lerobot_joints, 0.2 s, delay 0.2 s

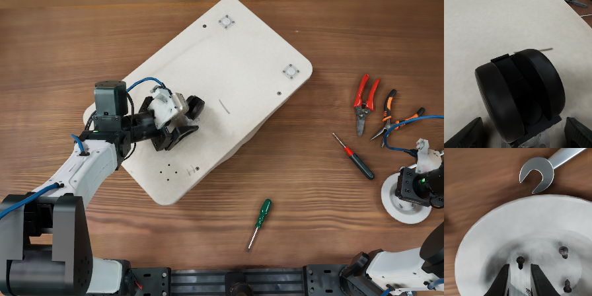R joints -40 96 46 -42 -6 -27, 193 -396 26, 5 10 -99, -26 -96 -11, 14. L joints -4 94 45 -2 49 43, 354 105 131, 39 -77 -50, -90 -44 -1, 59. Camera 33 26 909, 30 0 -95, -2 -100 -1
{"right_j1.pos": -40.4, "right_j2.pos": 95.6, "right_j3.pos": 46.0, "right_j4.pos": -42.4, "right_j5.pos": -6.0, "right_j6.pos": -26.5, "right_grip.pos": 15, "left_j1.pos": -3.6, "left_j2.pos": 93.8, "left_j3.pos": 45.2, "left_j4.pos": -2.3, "left_j5.pos": 49.0, "left_j6.pos": 43.2, "left_grip.pos": 63}

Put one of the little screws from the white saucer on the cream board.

{"right_j1.pos": -40.4, "right_j2.pos": 95.6, "right_j3.pos": 46.0, "right_j4.pos": -42.4, "right_j5.pos": -6.0, "right_j6.pos": -26.6, "right_grip.pos": 14, "left_j1.pos": -3.0, "left_j2.pos": 93.9, "left_j3.pos": 45.0, "left_j4.pos": -3.2, "left_j5.pos": 49.1, "left_j6.pos": 43.4, "left_grip.pos": 63}
